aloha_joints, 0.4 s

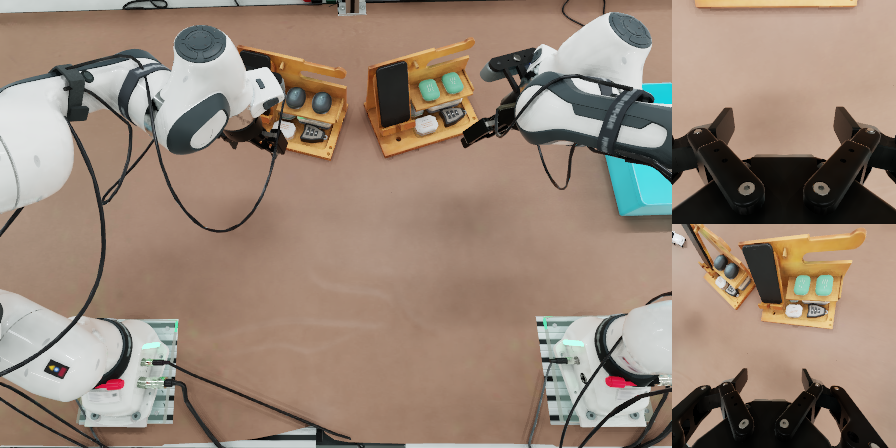R joints 3 -13 25 -145 31 142 -19, 416 -258 217, 8 32 -95, 41 -87 -26, 88. L joints -24 -5 -14 -136 1 135 -22, 400 216 216, 6 -2 -100, -29 -96 0, 88. Camera -48 26 1045, 32 2 -95, -1 -100 -3
[-0.414, -0.085, -0.236, -2.368, 0.010, 2.348, -0.383, 0.99, 0.046, -0.222, 0.442, -2.527, 0.539, 2.479, -0.340, 1.00]

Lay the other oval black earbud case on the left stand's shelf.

done
